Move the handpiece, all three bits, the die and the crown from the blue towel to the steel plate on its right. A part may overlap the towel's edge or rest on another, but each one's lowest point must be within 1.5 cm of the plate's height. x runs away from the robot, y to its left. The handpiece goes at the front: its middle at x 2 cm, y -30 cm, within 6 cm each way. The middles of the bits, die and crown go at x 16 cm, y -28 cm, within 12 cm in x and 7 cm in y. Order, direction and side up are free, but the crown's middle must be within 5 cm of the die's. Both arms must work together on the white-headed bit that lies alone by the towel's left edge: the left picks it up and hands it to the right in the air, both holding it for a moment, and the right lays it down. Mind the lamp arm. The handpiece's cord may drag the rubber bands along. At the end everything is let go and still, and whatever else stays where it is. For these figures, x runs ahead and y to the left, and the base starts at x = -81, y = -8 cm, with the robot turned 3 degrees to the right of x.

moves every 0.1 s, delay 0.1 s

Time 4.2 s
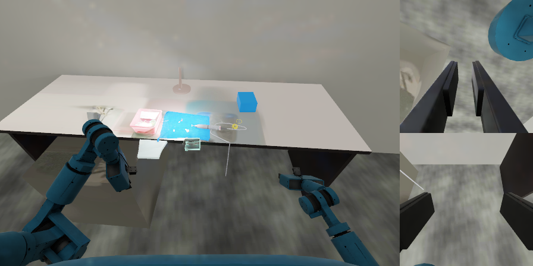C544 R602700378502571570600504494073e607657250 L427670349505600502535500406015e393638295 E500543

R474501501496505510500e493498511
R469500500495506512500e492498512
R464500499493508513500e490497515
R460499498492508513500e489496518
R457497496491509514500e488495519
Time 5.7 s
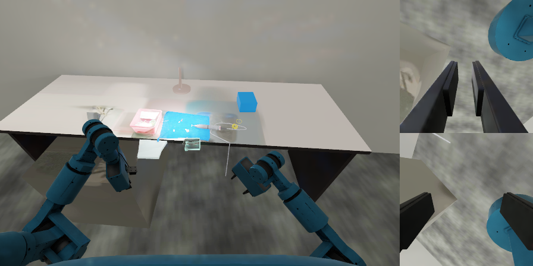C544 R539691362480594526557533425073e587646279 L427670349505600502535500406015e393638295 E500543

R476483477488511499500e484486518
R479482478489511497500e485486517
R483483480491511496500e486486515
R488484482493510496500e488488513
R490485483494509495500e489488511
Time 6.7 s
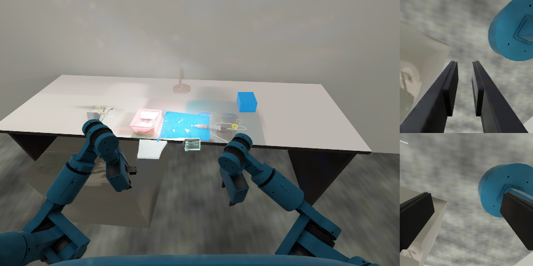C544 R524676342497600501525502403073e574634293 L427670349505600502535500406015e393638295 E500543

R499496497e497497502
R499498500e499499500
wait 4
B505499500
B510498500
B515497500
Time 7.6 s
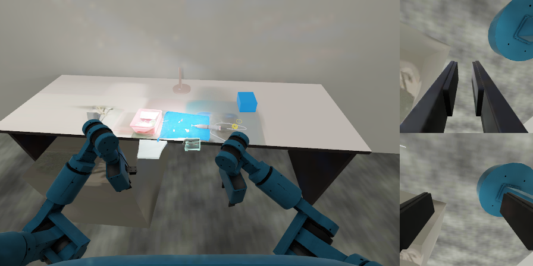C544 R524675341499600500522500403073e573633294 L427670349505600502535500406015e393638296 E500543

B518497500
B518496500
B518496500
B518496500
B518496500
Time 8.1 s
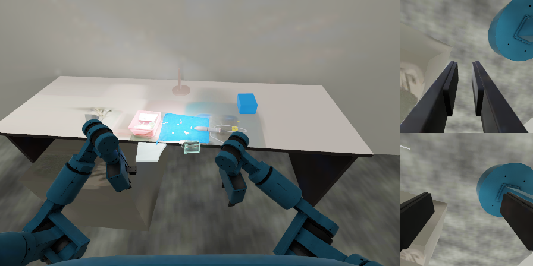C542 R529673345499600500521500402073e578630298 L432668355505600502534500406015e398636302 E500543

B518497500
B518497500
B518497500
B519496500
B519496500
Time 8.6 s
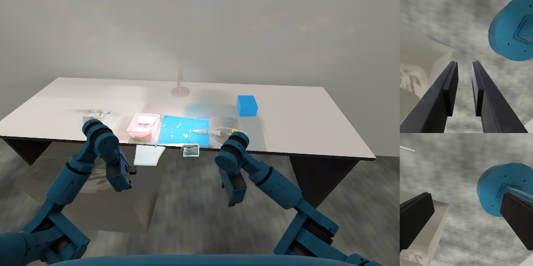C543 R525673343499600500523500403073e574630297 L428668351505600502535500406015e394636297 E500543

B519496500
B518496500
B518496500
B518496500
B518496500
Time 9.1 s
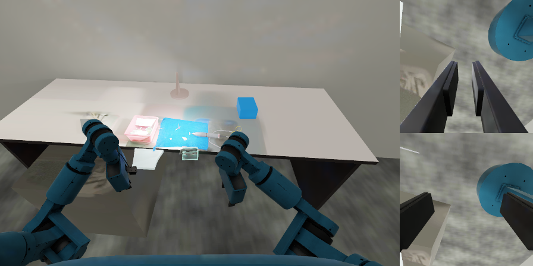C543 R526673344499600500523500403073e575631297 L429668352505600502535500406015e396636298 E500543

B518496500
B518496500
B518496500
B519496500
B519496500
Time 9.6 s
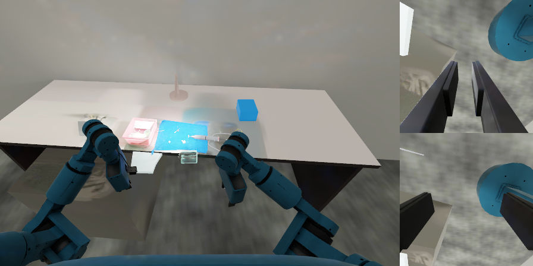C543 R525672342499600500523500403073e574629295 L428667350505600502535500406015e395635296 E500543

B519496500
B518497500
B518497500
B518497500
B518496500
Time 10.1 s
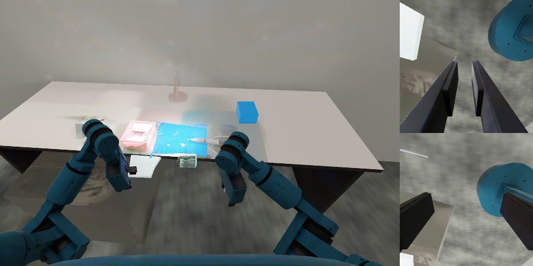C543 R528671346499600500523500403073e577629299 L431666354505600502535500406015e397634300 E500543

B518496500
B518496500
B519496500
B519496500
B519496500
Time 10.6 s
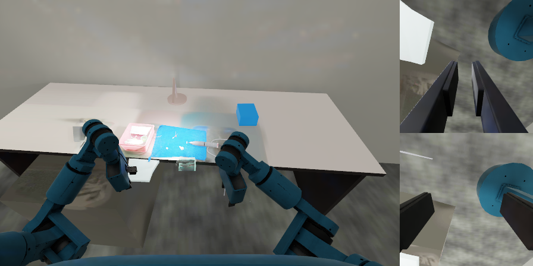C543 R525674344499600500522500403073e574632298 L428670353505600502535500406015e394637299 E500543

B518496500
B518496500
B518496500
B518496500
B518496500
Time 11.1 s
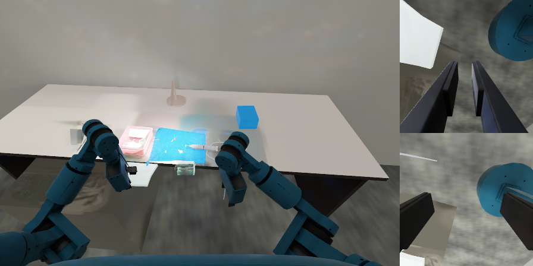C543 R527672344499600500523500403073e576629298 L430667353505600502535500406015e396635299 E500543

B518496500
B518496500
B519497500
B519497500
B519497500
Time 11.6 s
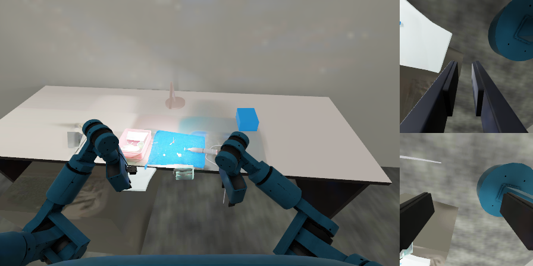C543 R526671344499600500523500403073e575629298 L429666352505600502535500406015e395634298 E500543

B518496500
B518496500
B518496500
B518496500
B519496500
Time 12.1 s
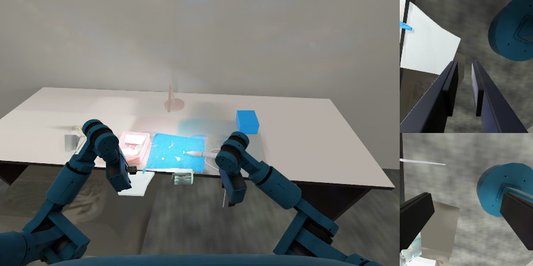C543 R525671343499600500523500403073e574629297 L428666351505600502535500406015e394634297 E500543

B518496500
B518496500
B518496500
B518496500
B519496500
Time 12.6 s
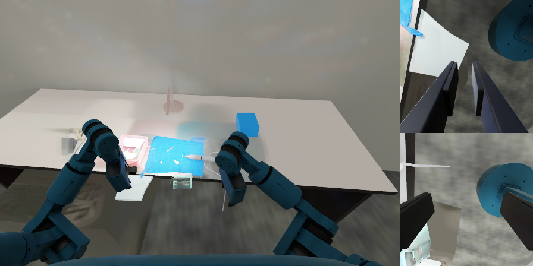C543 R525672346499600500523500403073e574630300 L428668354505600502535500406015e395636300 E500543

B519496500
B519497500
B518497500
B518497500
B518496500
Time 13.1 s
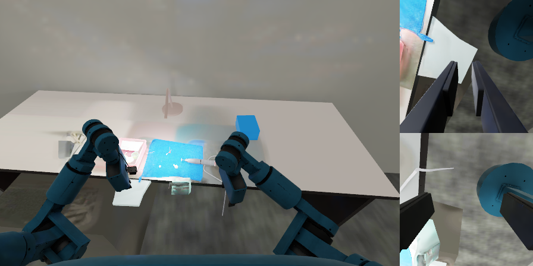C543 R524667343499600500522500403073e573625296 L427662351505600502534500406015e393630298 E500543

B518496500
B518496500
B518496500
B518496500
B519496500
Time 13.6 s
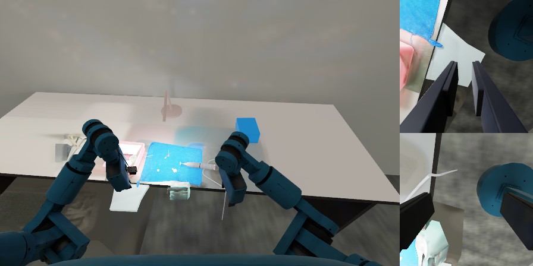C543 R526671344499600500524500403073e576628298 L429666351505600502536500407015e396634297 E500543

B519496500
B519496500
B518496500
B518496500
B518496500
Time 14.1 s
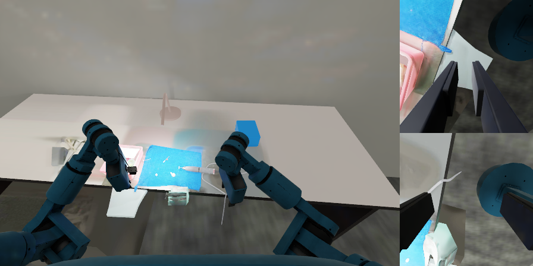C543 R526672346499600500523500403073e575629300 L429667354505600502535500406015e395635300 E500543

B518496500
B518497500
B518497500
B518497500
B519496500
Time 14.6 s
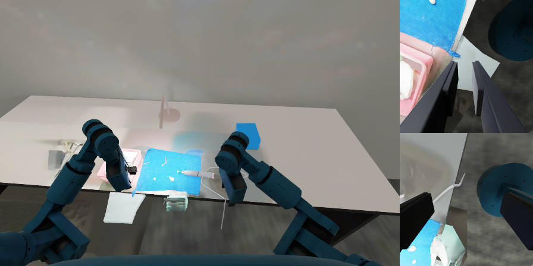C543 R525669342499600500524500403073e574627297 L428664350505600502536500407015e394632296 E500543

B519496500
B519496500
B518496500
B518496500
B518496500
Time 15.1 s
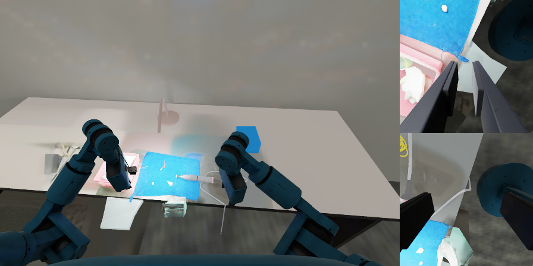C542 R526669348499600500523500403073e575627301 L429665356505600502535500406015e395632302 E500543

B518496500
B518496500
B518496500
B518496500
B519496500
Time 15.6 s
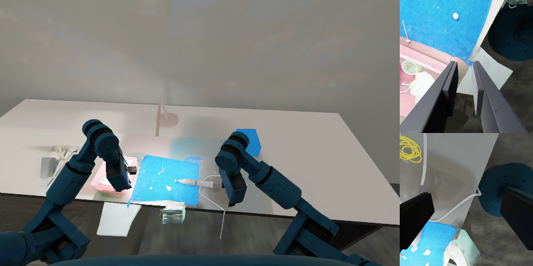C544 R526671343499600500522500403073e575629297 L429667352505600502535500406015e395635298 E500543

B519496500
B519496500
B518497500
B518497500
B518497500
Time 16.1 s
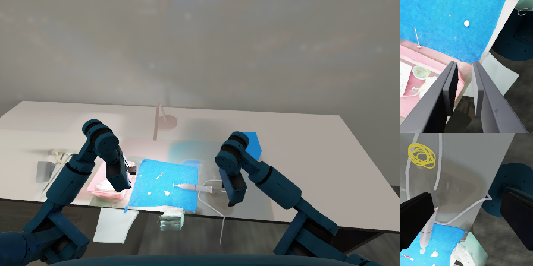C543 R526673345499600500523500403073e575631299 L429669353505600502535500406015e395637299 E500543

B518496500
B518496500
B518496500
B518496500
B519496500
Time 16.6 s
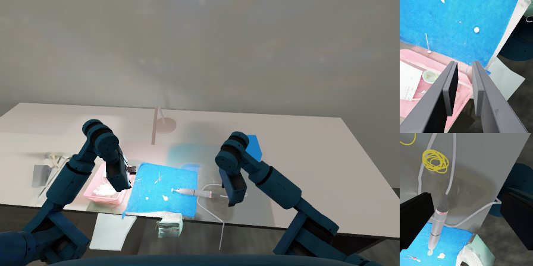C543 R526673348499600500524500403073e576631302 L429668355505600502536500407015e396636301 E500543

B519496500
B519496500
B518496500
B518496500
B518496500
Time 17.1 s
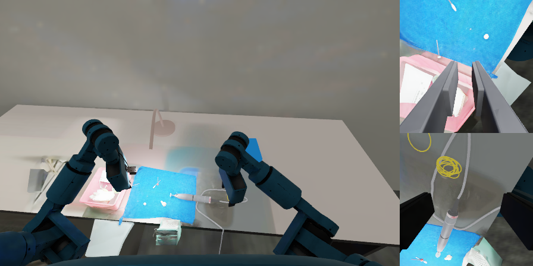C544 R523675346499600500523500403073e572632299 L426670354505600502535500406015e392638300 E500543

B518496500
B514497500
B509498500
hold
hold
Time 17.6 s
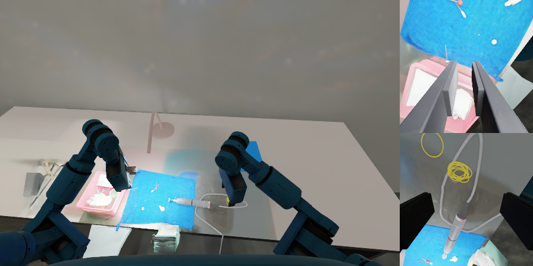C543 R525670339499600500523500403073e574627293 L428665348505600502535500406015e395633294 E500543

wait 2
R494501500500501501500e499499501
R478504502501504502500e495494504
R461508503501507504500e490488508
R451511502500510505500e487484511
R449512502500512505500e484481512
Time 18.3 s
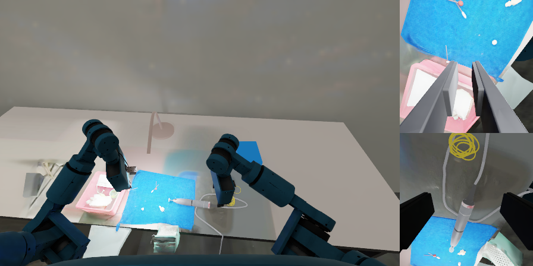C543 R513673340494600501514502401073e572624295 L428665347505600502535500406015e395633294 E500543

R451513502499514505500e484480511
R459512503499514504500e485481510
R470509504500512503500e488485507
R483505503500508502500e493492504
R495502501e498497501
